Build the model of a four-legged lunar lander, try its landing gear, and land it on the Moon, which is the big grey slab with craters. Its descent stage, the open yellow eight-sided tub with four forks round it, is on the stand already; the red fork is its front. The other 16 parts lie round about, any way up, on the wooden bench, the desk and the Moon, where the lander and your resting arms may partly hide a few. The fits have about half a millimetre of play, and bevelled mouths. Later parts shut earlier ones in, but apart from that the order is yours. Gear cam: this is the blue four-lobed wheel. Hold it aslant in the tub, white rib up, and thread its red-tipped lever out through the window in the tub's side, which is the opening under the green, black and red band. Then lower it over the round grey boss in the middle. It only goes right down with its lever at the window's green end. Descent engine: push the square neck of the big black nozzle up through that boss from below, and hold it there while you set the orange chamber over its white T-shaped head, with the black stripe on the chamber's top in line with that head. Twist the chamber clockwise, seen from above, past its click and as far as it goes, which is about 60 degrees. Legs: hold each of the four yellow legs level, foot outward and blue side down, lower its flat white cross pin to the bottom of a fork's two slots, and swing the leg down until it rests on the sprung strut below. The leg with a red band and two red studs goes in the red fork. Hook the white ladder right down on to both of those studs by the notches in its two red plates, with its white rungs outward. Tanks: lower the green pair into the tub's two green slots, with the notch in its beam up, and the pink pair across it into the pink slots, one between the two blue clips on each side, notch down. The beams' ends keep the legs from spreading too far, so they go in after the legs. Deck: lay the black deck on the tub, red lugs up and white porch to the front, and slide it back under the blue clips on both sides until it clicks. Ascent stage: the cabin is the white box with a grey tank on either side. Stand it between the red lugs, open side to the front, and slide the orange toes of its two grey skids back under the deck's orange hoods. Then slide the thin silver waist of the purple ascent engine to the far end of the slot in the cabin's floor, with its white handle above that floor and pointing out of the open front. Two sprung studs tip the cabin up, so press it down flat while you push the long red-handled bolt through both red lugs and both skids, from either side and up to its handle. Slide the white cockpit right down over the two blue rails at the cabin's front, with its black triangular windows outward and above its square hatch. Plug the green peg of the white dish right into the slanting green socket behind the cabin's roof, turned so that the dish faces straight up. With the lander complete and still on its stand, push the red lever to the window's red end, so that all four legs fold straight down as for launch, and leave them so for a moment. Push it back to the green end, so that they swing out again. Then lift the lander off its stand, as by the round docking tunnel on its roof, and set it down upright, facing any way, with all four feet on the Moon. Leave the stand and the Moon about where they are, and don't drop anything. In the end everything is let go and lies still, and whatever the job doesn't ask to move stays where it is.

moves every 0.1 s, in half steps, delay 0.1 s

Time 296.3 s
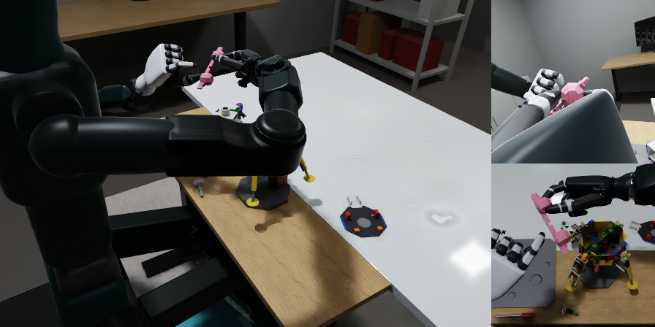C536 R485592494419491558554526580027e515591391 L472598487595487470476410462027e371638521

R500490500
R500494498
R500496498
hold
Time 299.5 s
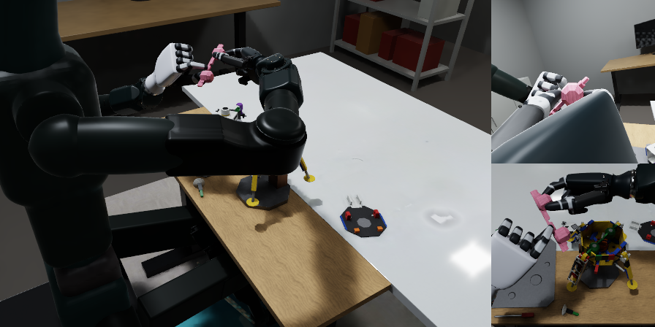C536 R485590494419490558554525580027e515590391 L479598485594488469476411462004e378642517

R500500500500500500516
R500500500500500500505
R515502487
R532504474
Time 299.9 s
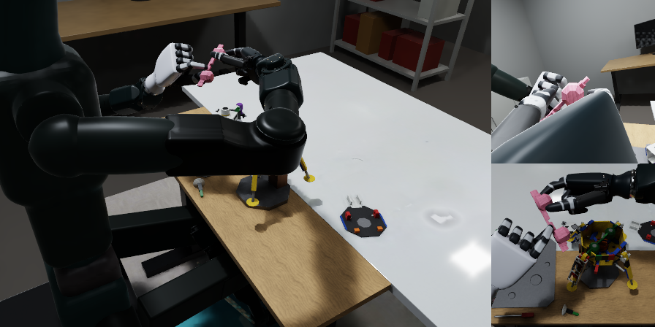C536 R485590493419490557554525580042e515590390 L479598486594488469476410462004e378642517

R549510460506506504500
R562514450511510509500 Le501508490
R552522454507510509500 Le501508488
R548528453507512509500 L505470508494500504500
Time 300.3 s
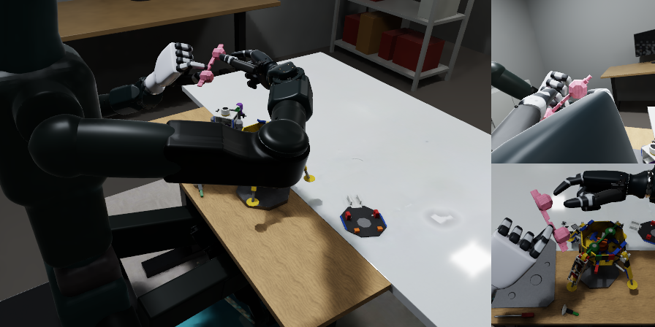C536 R493590487420484558555522581042e515593383 L479597486594488469476411462004e379642517

R550524448511514509500 L511446513489504509500
R554530442511518511500 L511424517489504509500
R539528459505514508500 L507444511
R537530455504514506500 L508454501497504508500
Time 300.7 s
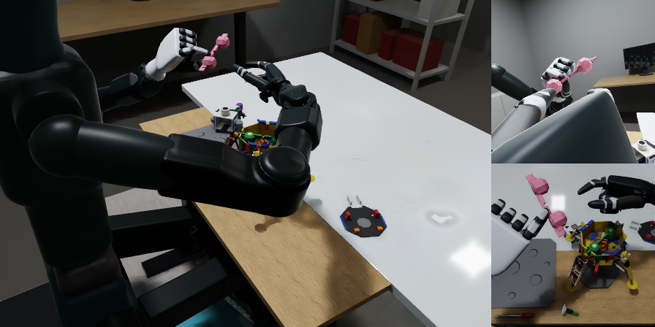C536 R501593478426476563560518578042e515599373 L481588488594491468481407470004e382639521

R542524447508516505500 L516456499491508519500
R551528438508520505500 L516442499493508518500
R551538434506522502500 L515452493497506518500
R547538431504520500500e471546432 L515468487497506520500
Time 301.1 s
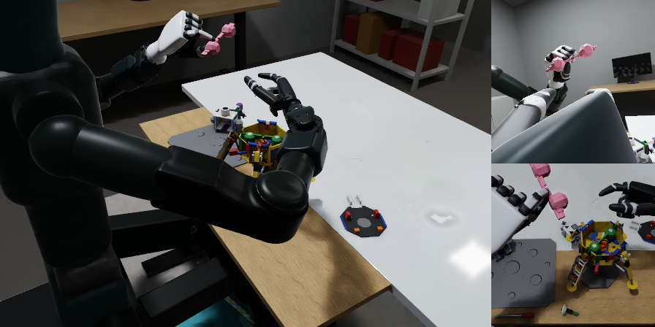C536 R508596468433469568567515573042e512604363 L484581489594501465493403478004e387632527

R545538431502520502500e469548434 L513476485497508520500
R539548433500520506500 L513484483498508522500
R533554430498520502500 L515492481500506522500
R537542429500522500500 L515496481502506522500
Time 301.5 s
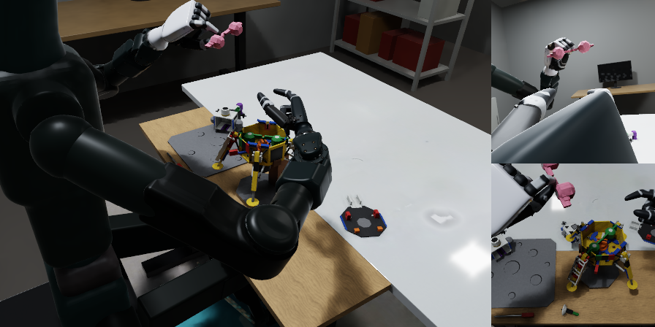C536 R516601456442467575576512564042e507611351 L488578487590515460509402482004e393625531

R536538426498522498500e461530437 L514502479502506522500
R532540426496520498500e456534439 L513506481502504522500
R527550428494520502500 L513508481500504524500
R521554427492518499500 L513512481502504524500
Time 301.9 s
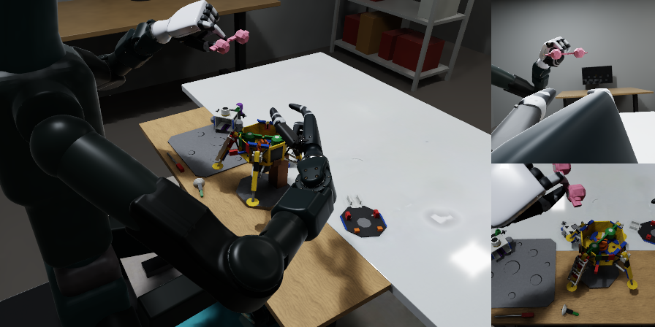C536 R523605444452467581585508553042e501615340 L491580483585531457526405483004e398619534

R522540423492520497500e452516440 L513512481502504522500
R524536424492522495500e450520442 L513516481502504522500
R516548425490520499500 L513518481502504524500
R512552425488518499500 L513522481504504524500
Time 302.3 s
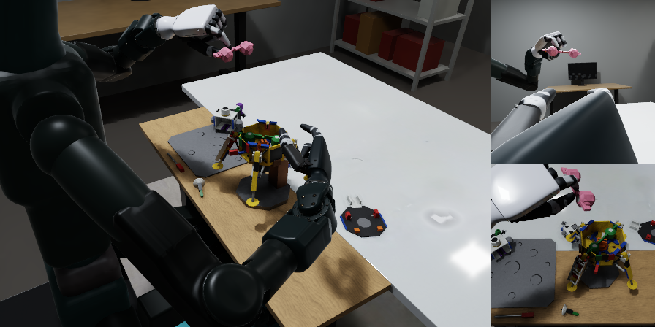C536 R527610430462471588591506541042e493617330 L493585480577546455542411481004e404613536

R514538421488520495500 L513520481504504522500
R512534419486520493500e444506448 L511522481504504524500
R508536418484518493500e439512451 L512524479504502524500
R504546422486518499500 L514524479504502522500e541484489
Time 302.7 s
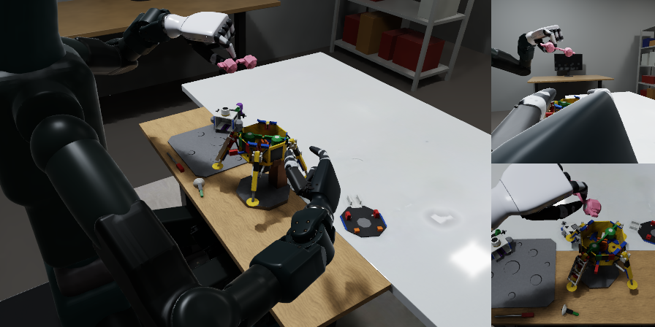C536 R531613416472478594596501528042e485616320 L495591477566560456558421479004e410608536

R495544454488510503500 L514534473506504529500
R498520478494504504500e475518492 L514542471507504535500
R498506494e484530505 L516542469509504535500
R496508500 L516540469511504535500
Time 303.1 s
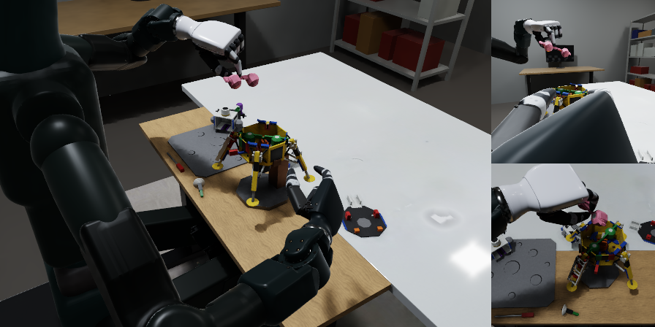C536 R531617408478484596597501522042e479617315 L498599473550576458574437476004e418603534

R492514501 L516542469513502535500
R496508502 L516542469516502533500
Re489528511 L516542469518502533500
Re489534513 L516542473520500532500
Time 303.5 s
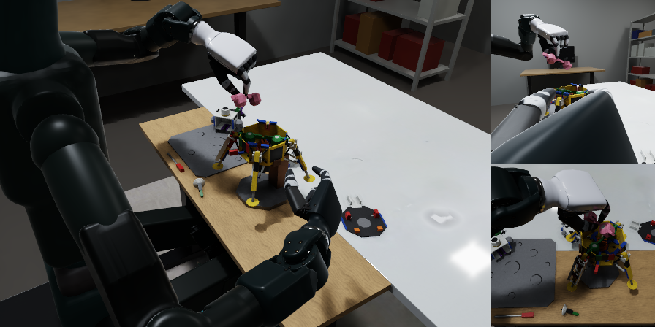C536 R531618408478484596597502523042e478619316 L501610469529590466588461472004e429596529

R498502502 L516538475522498530500
R498506502 L516538477524498530500
L518534479526498526500e556438452
Re491524511 L519532481528496524500e554430450
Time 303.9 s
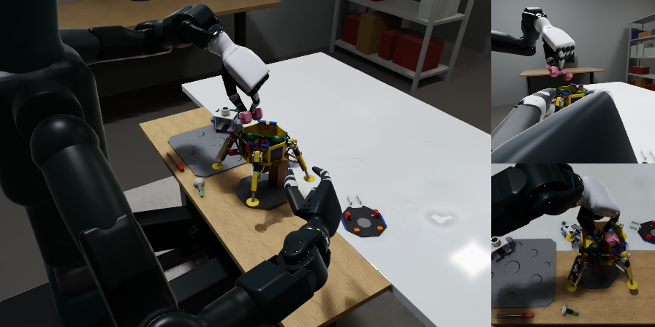C536 R530619408478483596597503523042e477623318 L503619467509598481595486471004e440589521

Re491526513 L523522492533494518500
L523514492531494516500
L521512493529496512500
L524508496529496508500e534442442
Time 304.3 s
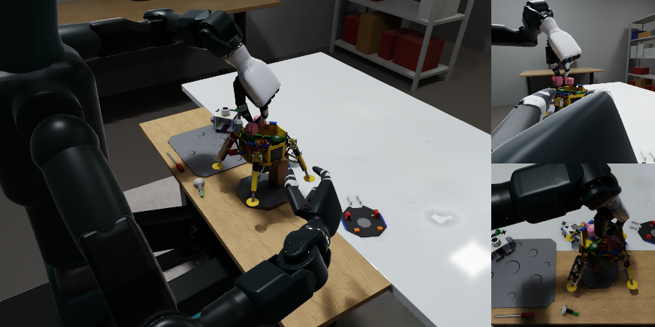C536 R530619408478483596597503523042e476625319 L507625467495600501597505476004e449579511

L522504498528494506500e530438444
Re493518510 L524494502526496502500
Re493518510 L516492495516498501500
L507504492508500503500
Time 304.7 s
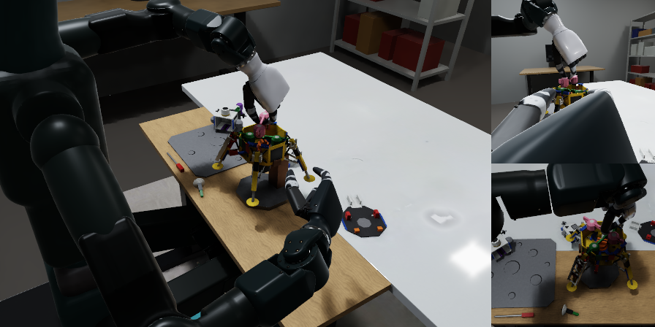C536 R531619408478484596597503523042e476626320 L511626468491598517598512483004e454570502

L500512494e505476482
L500514496504502502500e503474484
L506508500508502499500
L504504496
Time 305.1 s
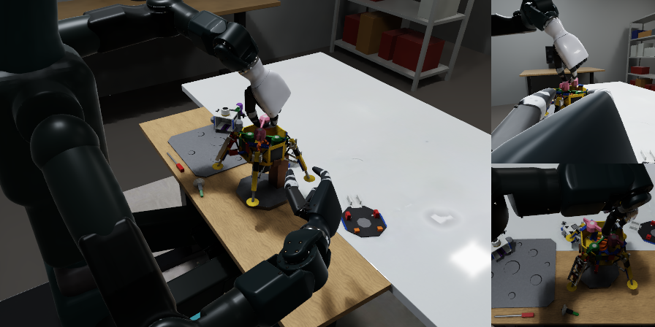C536 R530619408478483596597503523042e475628320 L512628468489597521598515484004e455567499

Re495512508 L501504492
Re495512508 L501500492e502492494
L501500492e500492494
L500498494
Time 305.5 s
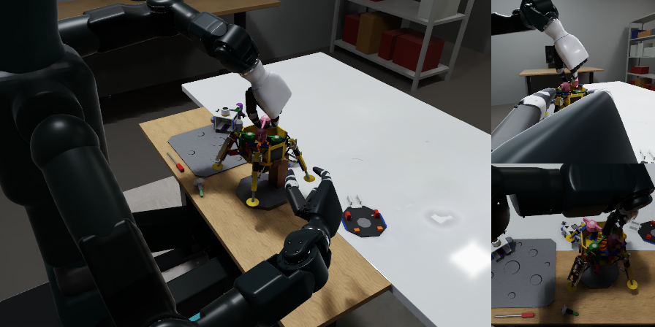C536 R531619408478483596597503523042e475629321 L512629468489597522598514485004e455567498

L500498494
L498500494
L498502496
hold
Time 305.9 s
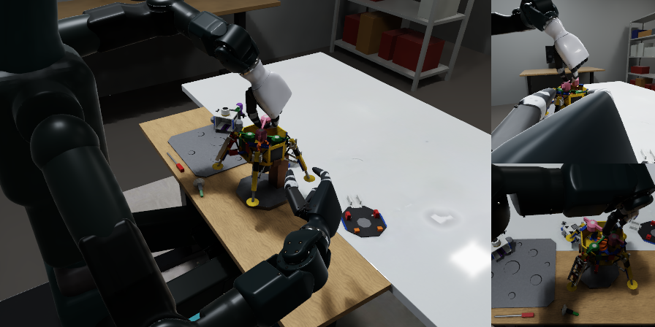C536 R530619408478483596597503523042e475629321 L512629468489597522598514484004e455566498

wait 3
L500506498
L498512496
L498516498500502500500
L498514500
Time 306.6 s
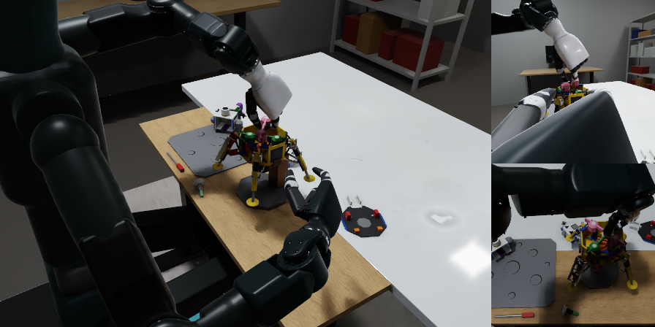C536 R530619408478483596597503523042e475629321 L512629467489597522598514483004e455566497

L498512502e500490496
L498510502e500488496
L502504506
L504502504
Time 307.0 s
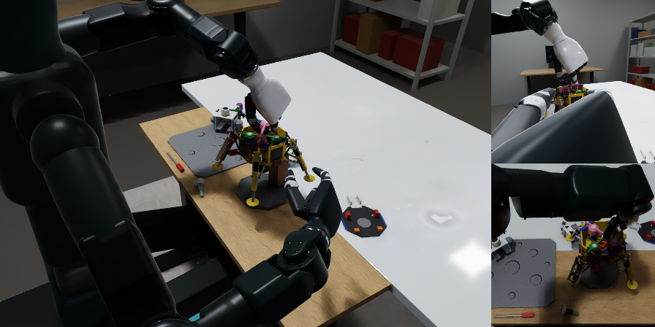C536 R530619408478483596597503523042e475629321 L512632467490597522597514482004e455566497

L502504502
L502506500
L500508502
L500508502
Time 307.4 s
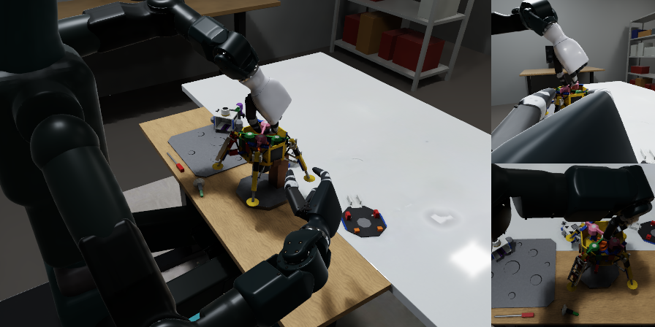C536 R530619408478483596597503523042e475629321 L512632467490597522597514482004e456566497

L500512502e500498496
L500516502e502500496
L500512504
L500514502
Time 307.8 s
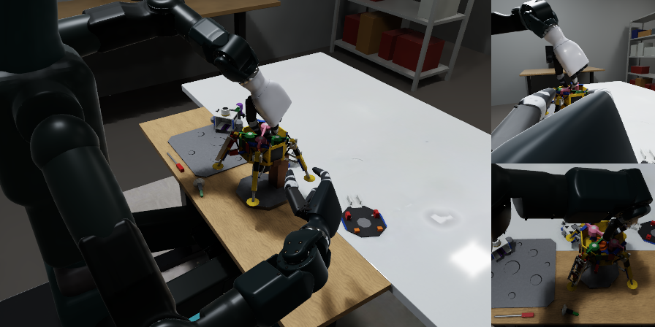C536 R530619408478483596597503523042e475629321 L512634467490597522597514482004e456566497

L500500500
L500500500
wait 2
L496498502
L492494503502502500500
L494494506
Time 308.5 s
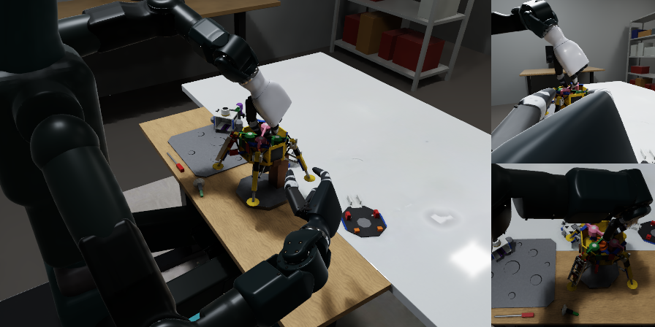C536 R530619408478483596597503523042e475629321 L512634467490597522597514482004e456566497

L496502504
L498508504
L496510504
L496508504
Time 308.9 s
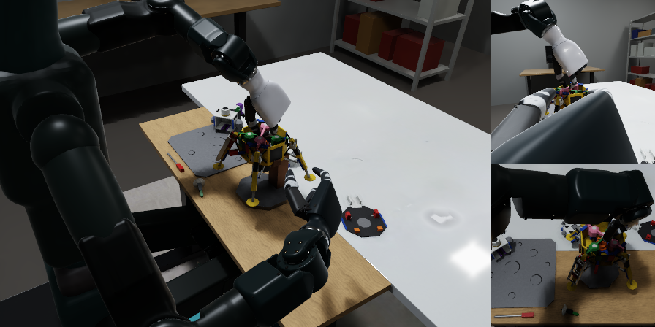C536 R530619408478483596597503523042e475629321 L512634466490597523597514482004e456565497

L498508504
L504510504
L500510504
L494512506
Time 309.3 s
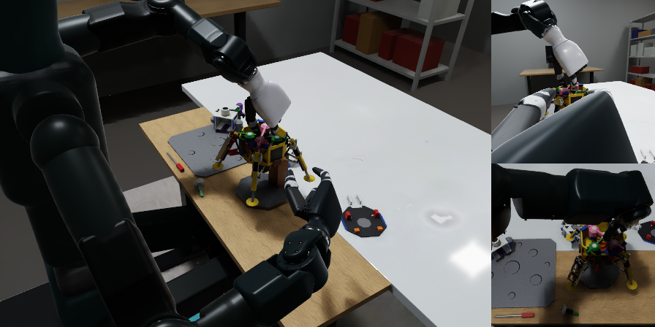C536 R530619408478483596597503523042e475629321 L512634466491597522597514482004e456565497

L496518506
L498522506
L500500500500500500500
L500500500
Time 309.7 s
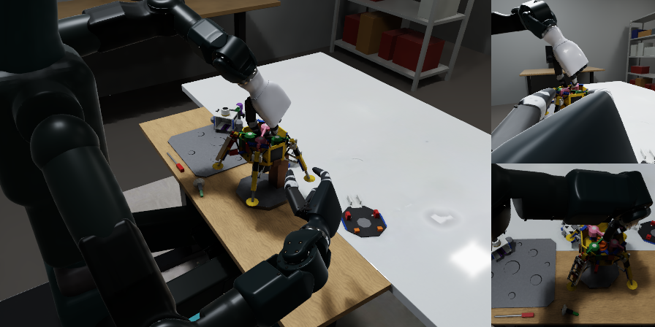C536 R530619408478483596597503523042e475629321 L512634466491597523597513482004e456566497

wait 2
L500498506502500500500
L499494510504498500500
L499492510
L499500508
L500508506
L498508506
L496508506
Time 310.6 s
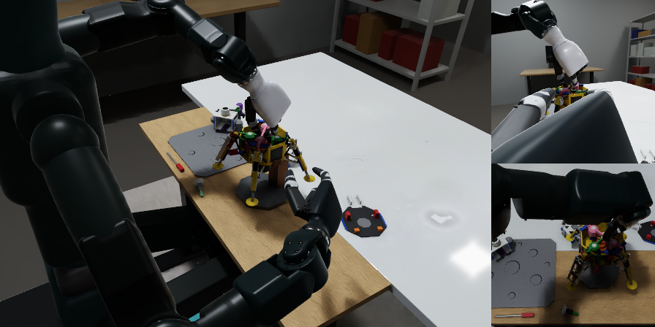C536 R530619408478483596597503523042e475629321 L512634467491597523597513482004e456565497

L500508506
L504510504
L500510506
L500500500
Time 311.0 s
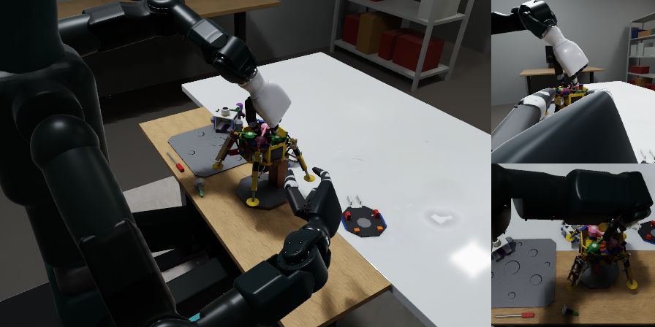C536 R530619408478483596597503523042e475629321 L512634467491597523598513482004e456565496

hold
hold
hold
hold
